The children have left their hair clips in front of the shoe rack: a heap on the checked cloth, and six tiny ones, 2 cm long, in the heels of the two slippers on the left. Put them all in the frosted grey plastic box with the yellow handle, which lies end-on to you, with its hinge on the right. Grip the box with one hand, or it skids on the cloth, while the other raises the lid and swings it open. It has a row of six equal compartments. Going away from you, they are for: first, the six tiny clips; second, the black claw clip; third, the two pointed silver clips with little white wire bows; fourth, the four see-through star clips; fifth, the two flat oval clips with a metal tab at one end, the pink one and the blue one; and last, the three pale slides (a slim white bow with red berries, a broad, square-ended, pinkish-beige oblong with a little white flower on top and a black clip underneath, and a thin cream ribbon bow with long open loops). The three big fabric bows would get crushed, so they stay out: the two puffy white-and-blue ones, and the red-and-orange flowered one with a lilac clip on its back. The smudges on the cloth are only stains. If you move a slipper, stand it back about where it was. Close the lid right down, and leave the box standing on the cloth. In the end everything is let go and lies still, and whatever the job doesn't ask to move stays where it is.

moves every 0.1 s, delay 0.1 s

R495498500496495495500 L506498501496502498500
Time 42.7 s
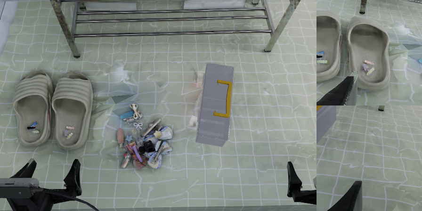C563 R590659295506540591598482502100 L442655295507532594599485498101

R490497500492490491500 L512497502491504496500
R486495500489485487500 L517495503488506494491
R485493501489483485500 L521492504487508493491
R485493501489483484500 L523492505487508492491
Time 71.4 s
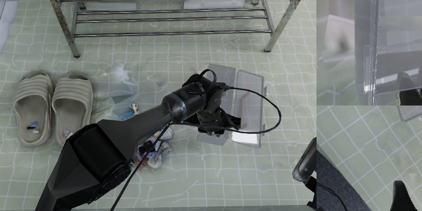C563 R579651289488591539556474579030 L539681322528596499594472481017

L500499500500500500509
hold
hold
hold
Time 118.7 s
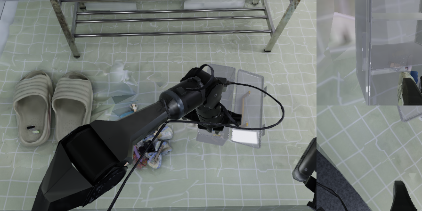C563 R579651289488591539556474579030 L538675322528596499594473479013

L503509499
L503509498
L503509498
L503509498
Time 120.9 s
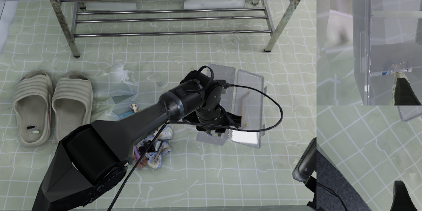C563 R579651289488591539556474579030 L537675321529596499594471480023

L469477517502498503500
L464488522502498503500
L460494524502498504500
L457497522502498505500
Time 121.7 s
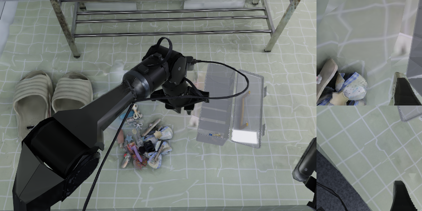C563 R579651289488591539556474579030 L516668334525597503596476485023

L455496514501498505500
L454496512501498506500
L454496511500498506500
L454497509500498505500
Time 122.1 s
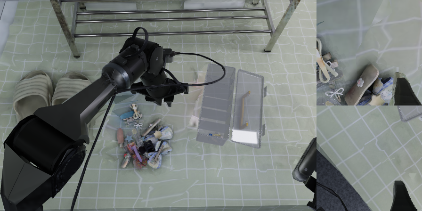C563 R579651289488591539556474579030 L503668339521598505597479488023

L453497508500499505500
L453497506500499505500
L454496505500498505500
L453496502500498505500
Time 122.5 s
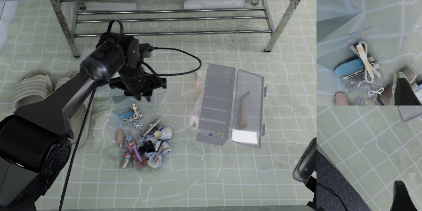C563 R579651289488591539556474579030 L489668343518598505598483491023

L453496501499498505500
L453496499499498506504
L453497498499498506500
L453497495498498505500
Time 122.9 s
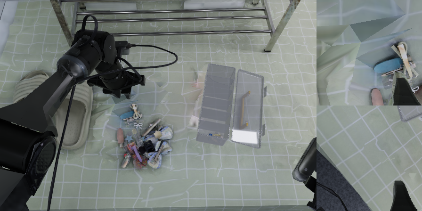C563 R579651289488591539556474579030 L475668344514599506599486494025

L453497494498498505500
L453497492498498505500
L454496490498498505500
L454496488498498505500
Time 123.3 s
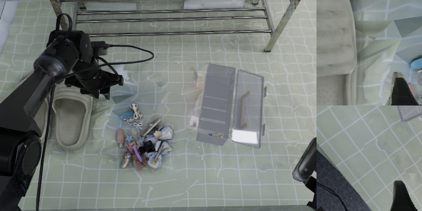C563 R579651289488591539556474579030 L461667343510599505599490498026

L454496487497498505500
L455497484497498504500
L455497483497498504500
L457497480497498504500
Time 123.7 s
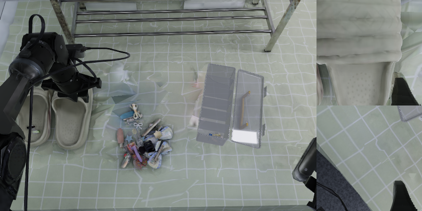C563 R579651289488591539556474579030 L447667340507600504600493501026

L457497479497498504500
L458497477496498504500
L459498476496498504500
L460500476496498504505
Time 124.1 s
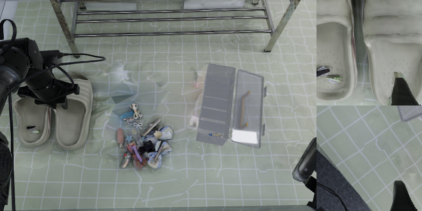C563 R579651289488591539556474579030 L433667335504600502600496505026

L460502476496498503505
L463506480496498503500
L467509485497499502500
L473509489
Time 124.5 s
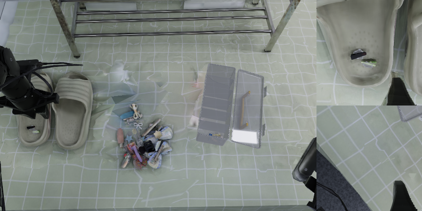C563 R579651289488591539556474579030 L422668328502600499600498508030

L482507494
L485508497
L487509498
L487511498
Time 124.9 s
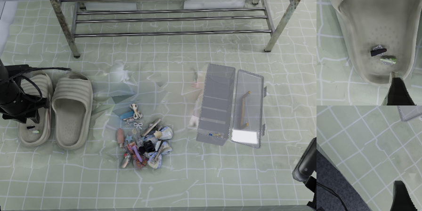C563 R579651289488591539556474579030 L416670326502600499600498508030

L489510497
L490509498
L490509498
L490509498
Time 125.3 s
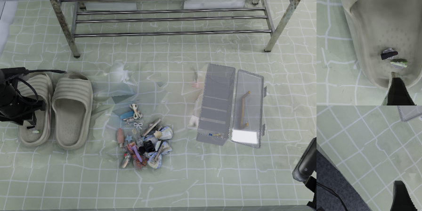C563 R579651289488591539556474579030 L413672326502600499600498508030

L490509497
L493506498
L495504498
L497503498
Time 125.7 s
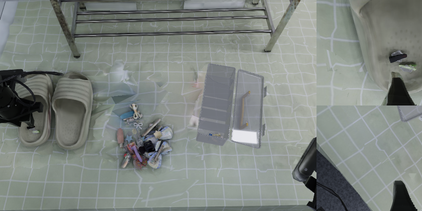C563 R579651289488591539556474579030 L411674326502600499600498508030

L497503498
L497503498
L497503498
L498502499
L498501499
hold
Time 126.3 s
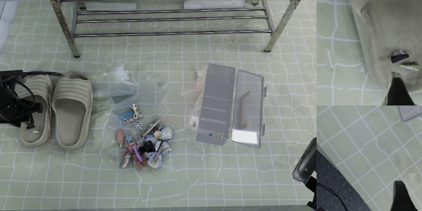C563 R579651289488591539556474579030 L411674325502600498600498508030

hold
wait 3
L500503501500494500500
L500506502500489500500
L500507503500485500500
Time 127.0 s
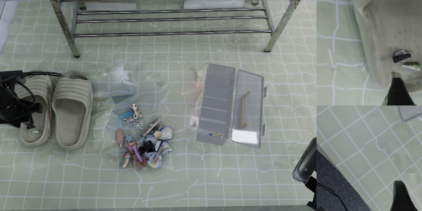C563 R579651289488591539556474579030 L410675325502600497600499510030

L500508503500483500500
L500509503500482500500
L500509503500483501500
L501509502500489501500
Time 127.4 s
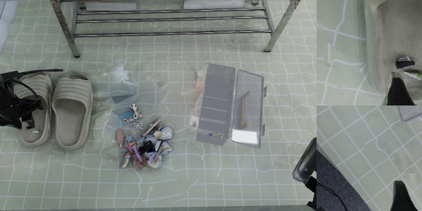C563 R579651289488591539556474579030 L410677326502600497596499527030

L502509501500494500500
L502509501
L502509501
L502510501
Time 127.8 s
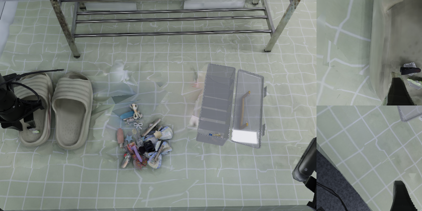C563 R579651289488591539556474579030 L409680326501600497594500533030

L503510501
L503509501
L503508501
L503507501
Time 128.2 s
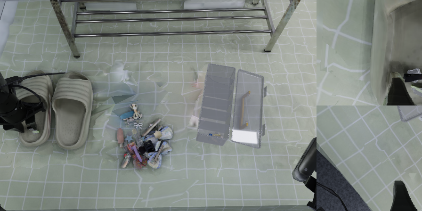C563 R579651289488591539556474579030 L409683326501600497594500534030

L503506501
L503505501
L503504501
L503503501
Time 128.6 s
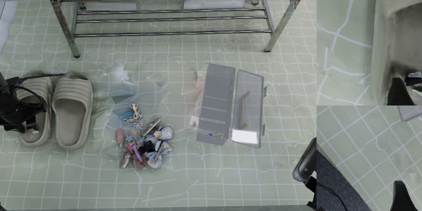C563 R579651289488591539556474579030 L409684326501600497594500534030

L503503500500499500495
L503503500500499500495
L503503500500499500492
L503502500500500500492
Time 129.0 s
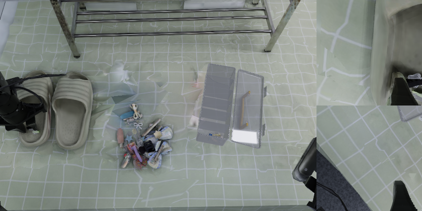C563 R579651289488591539556474579030 L409685326501600497594500534025

L502501500500500500492
L502500500500500500492
L501500500500500500492
L501500500500500500495
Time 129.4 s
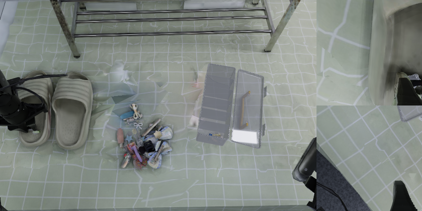C563 R579651289488591539556474579030 L410685326501600497594500534020

L500500500500500500506
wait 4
L501486500
L501471500
L505459501501502499500
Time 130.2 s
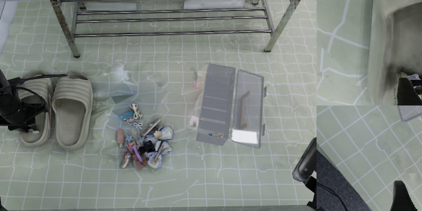C563 R579651289488591539556474579030 L410684326501600497594500534020

L509451503502504498500
L518455509503506498500
L527461513504508497500
L534472519504508497500
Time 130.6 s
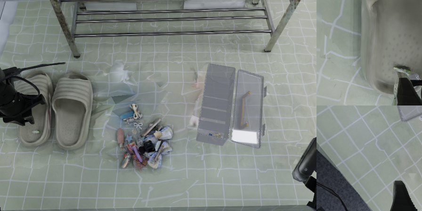C563 R579651289488591539556474579030 L413673328502600498595499531020

L537480522504507497500
L538486523504506497500
L539490523503505497500
L540493521502504497500
